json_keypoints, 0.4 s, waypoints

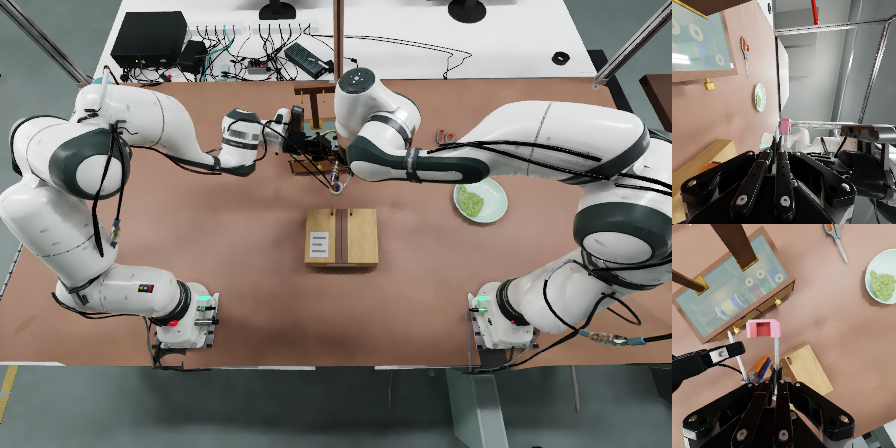R 357 -32 268, 5 -3 -100, -48 -88 0, 6. L 427 7 260, -20 -97 -13, -4 -12 99, 5. Camera -110 8 1027, 37 1 -93, 0 -100 -1
{"right": {"points": [350.3, -29.1, 387.7, 363.0, -20.8, 267.9, 350.3, -43.8, 267.9]}, "left": {"points": [451.4, 123.5, 275.2, 426.3, 5.5, 272.2, 427.4, 8.6, 247.4]}}

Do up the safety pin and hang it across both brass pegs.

{"right": {"points": [349.9, -30.2, 388.1, 361.3, -24.4, 268.4, 351.4, -42.3, 268.3]}, "left": {"points": [450.6, 121.8, 280.1, 424.8, 4.2, 276.4, 426.9, 6.2, 256.3]}}
